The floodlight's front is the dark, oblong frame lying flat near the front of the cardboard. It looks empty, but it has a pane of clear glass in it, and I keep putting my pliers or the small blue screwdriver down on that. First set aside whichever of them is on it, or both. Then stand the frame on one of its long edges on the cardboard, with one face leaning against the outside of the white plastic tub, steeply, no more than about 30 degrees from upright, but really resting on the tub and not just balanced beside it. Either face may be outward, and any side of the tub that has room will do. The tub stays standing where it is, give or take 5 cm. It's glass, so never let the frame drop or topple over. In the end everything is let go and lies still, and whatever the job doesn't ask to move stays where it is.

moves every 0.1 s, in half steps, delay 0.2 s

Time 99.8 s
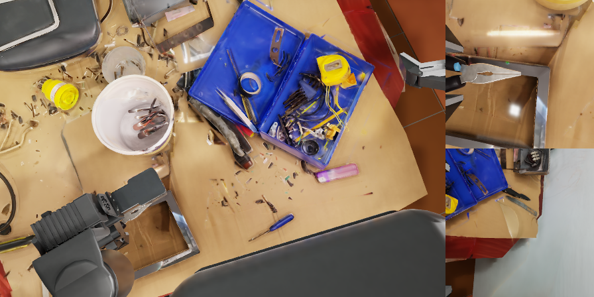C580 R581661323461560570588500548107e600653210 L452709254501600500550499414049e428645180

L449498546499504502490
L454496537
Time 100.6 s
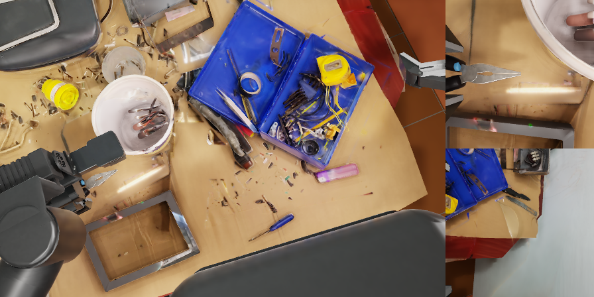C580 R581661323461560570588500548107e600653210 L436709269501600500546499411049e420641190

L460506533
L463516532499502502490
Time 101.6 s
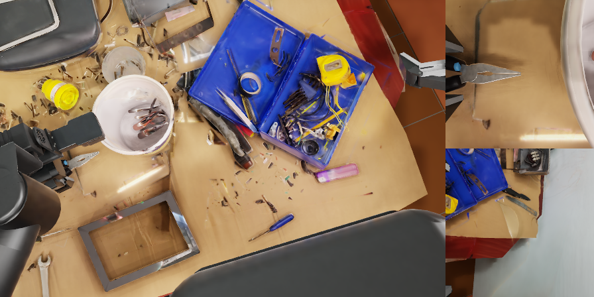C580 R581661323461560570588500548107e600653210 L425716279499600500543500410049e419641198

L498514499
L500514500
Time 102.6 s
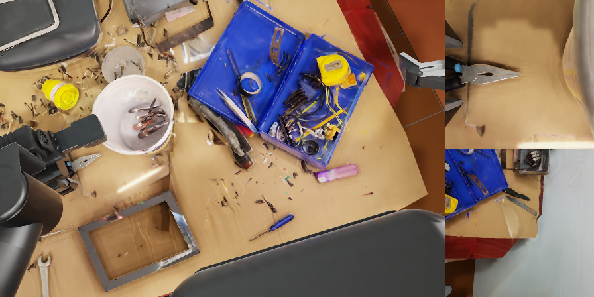C580 R581661323461560570588500548107e600653210 L425720279500600500543500410059e421642198

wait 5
L500466500
L500430500
L506422500
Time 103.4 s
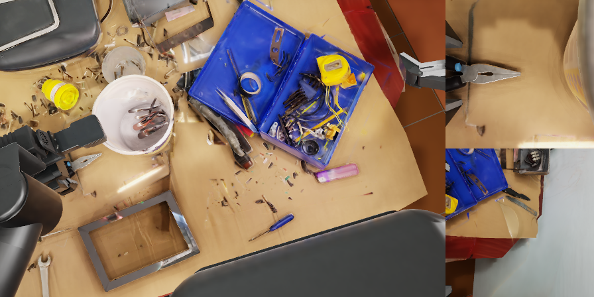C580 R581661323461560570588500548107e600653210 L425719278501600500543499410059e420642198

L513430495
L532450481502502501495
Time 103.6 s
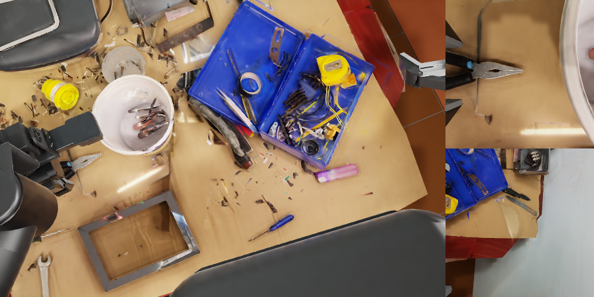C580 R581661323461560570588500548107e600653210 L425712278501600499544499410059e418640197

L545466471502504501495
L558484459500504500490
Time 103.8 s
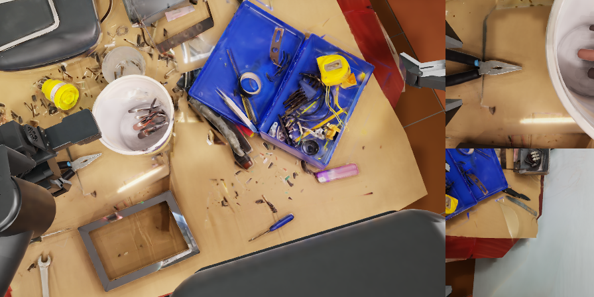C580 R581661323461560570588500548107e600653210 L427705277500600500544500410058e416638196

L560492455498502499493e493492486
L546498467e489490495
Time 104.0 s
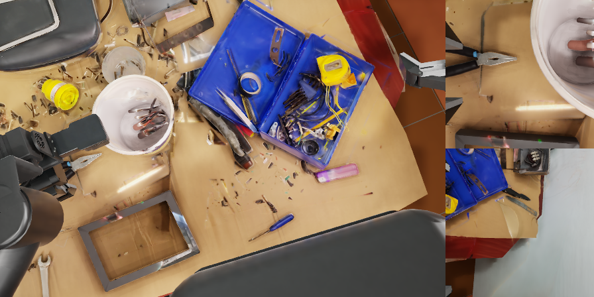C580 R581661323461560570588500548107e600653210 L432702274500600501543501410054e416638194

L545496471500504500493
L553492466502504501493
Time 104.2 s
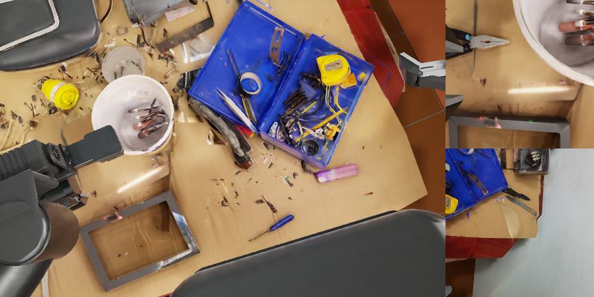C580 R581661323461560570588500548107e600653210 L437702269500600499543499410049e416637193

L549496466501504498495
L546498467499502497493
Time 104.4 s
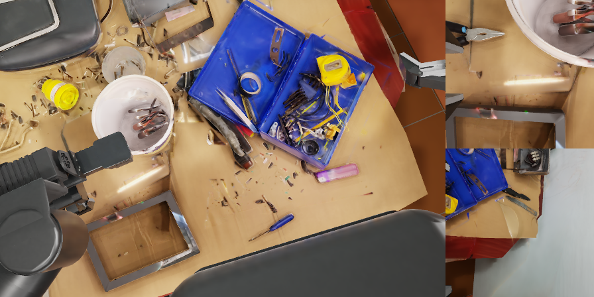C580 R581661323461560570588500548107e600653210 L441701267499600500542501409045e415637192

L546496467500502500494e498498506
L550498469e496498509
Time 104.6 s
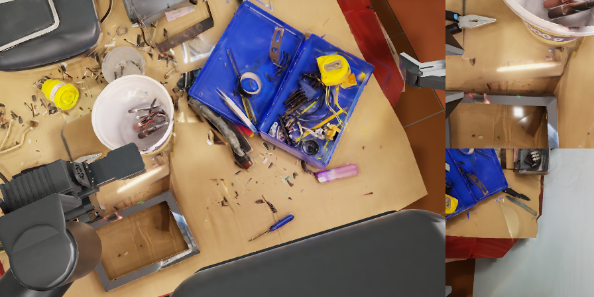C580 R581661323461560570588500548107e600653210 L446701263499600500541500409042e416638191

L525494487
L522496489501502498493
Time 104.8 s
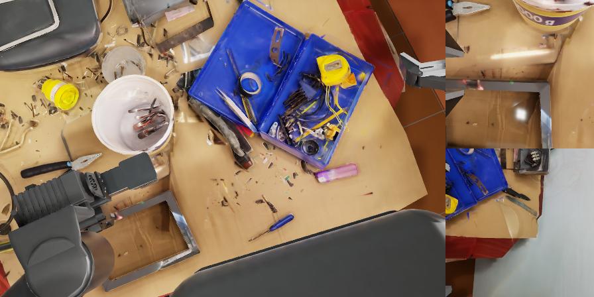C580 R581661323461560570588500548107e600653210 L450701260500600500541500409038e416638191

L522494488500500500493
L526496485
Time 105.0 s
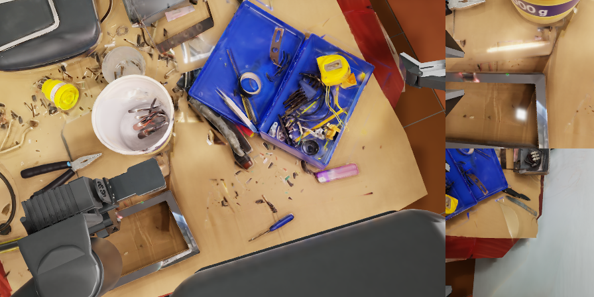C580 R581661323461560570588500548107e600653210 L453701258500600500540500408036e416638192

L524498490
L518496492
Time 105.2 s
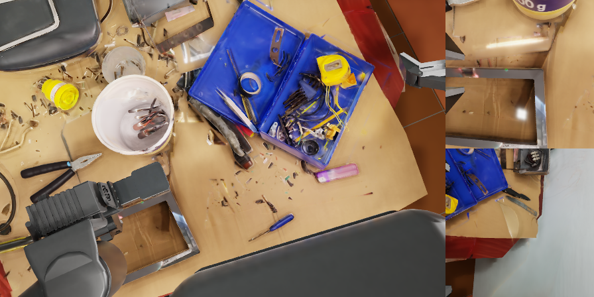C580 R581661323461560570588500548107e600653210 L454701256499600499540500409032e416638192

L516496493
L516496493
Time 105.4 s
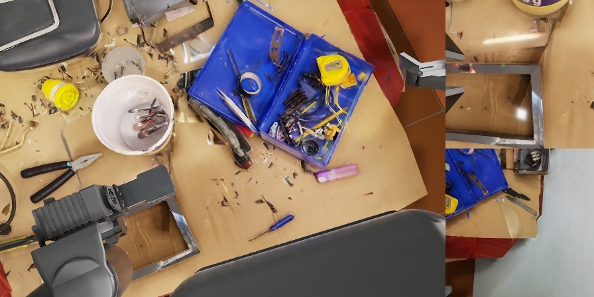C580 R581661323461560570588500548107e600653210 L456701255499600499540500408031e417639192

L516496493
L517498496
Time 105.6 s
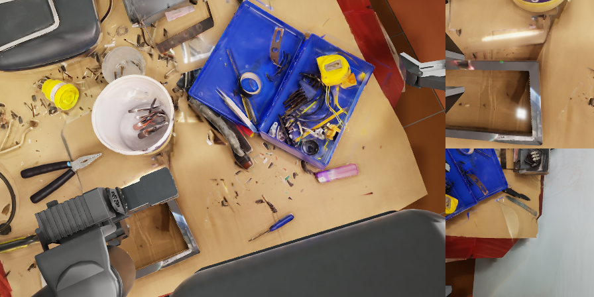C580 R581661323461560570588500548107e600653210 L457700254499600499540500408031e417639192

L514498497501502498500
L507498499
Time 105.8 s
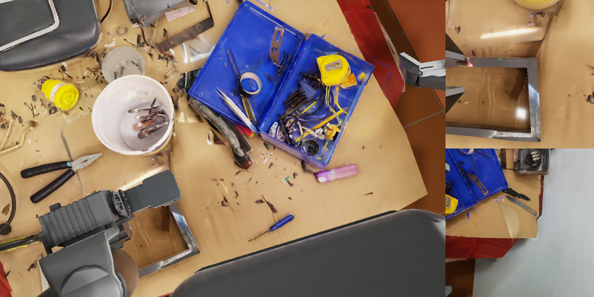C580 R581661323461560570588500548107e600653210 L458700253499600499540500408031e417639192

L504498502
hold
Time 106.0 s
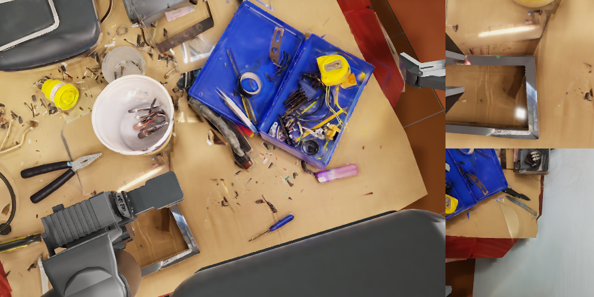C580 R581661323461560570588500548107e600653210 L459700253499600499540500408031e418639192

hold
hold
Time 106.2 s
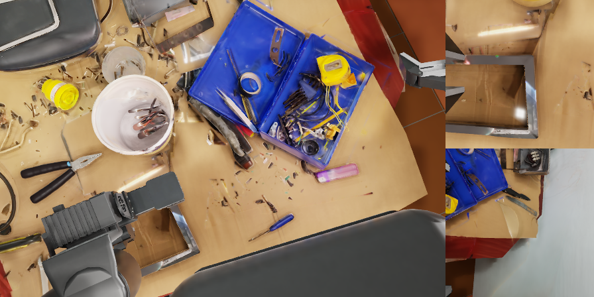C580 R581661323461560570588500548107e600653210 L459700253500600499540500408031e418640192

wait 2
L498522510
L493544521
L494532510
L494528508
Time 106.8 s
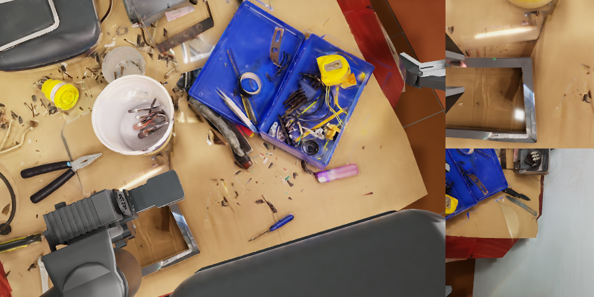C580 R581661323461560570588500548107e600653210 L459703255500600500539500408031e418640192

L495536513
L495536513
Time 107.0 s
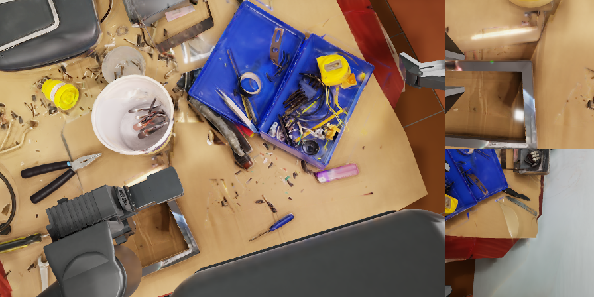C580 R581661323461560570588500548107e600653210 L459706256500600500539500408031e420641192

L497520507
L497518503
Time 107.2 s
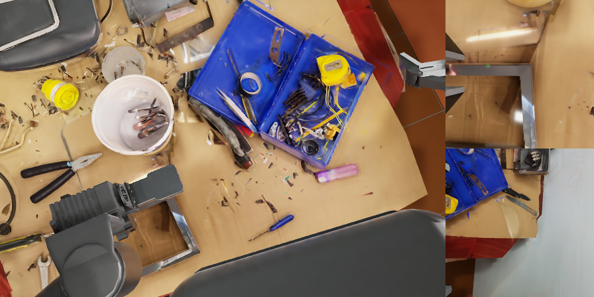C580 R581661323461560570588500548107e600653210 L458710258500600500539500408031e421642192

L497520501
L498520499
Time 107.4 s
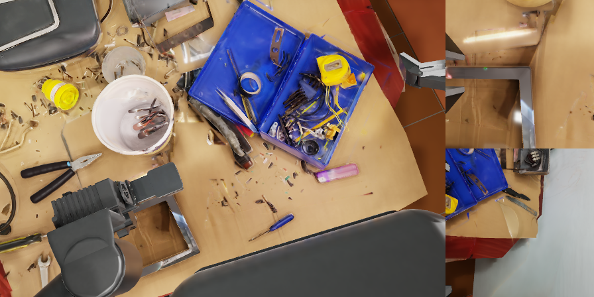C580 R581661323461560570588500548107e600653210 L458711258500600500539500408031e422643192

L500516500
L500514500
